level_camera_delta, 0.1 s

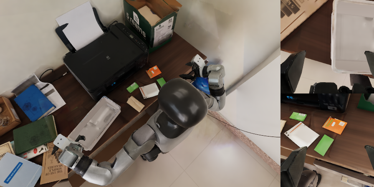R 241 711 470, -71 58 41, 52 2 86, 81. L -304 794 85, -25 93 25, 52 -9 85, 81. Camera 896, 0 91 42, 100 0 0

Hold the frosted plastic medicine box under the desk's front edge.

L497511504500500500460
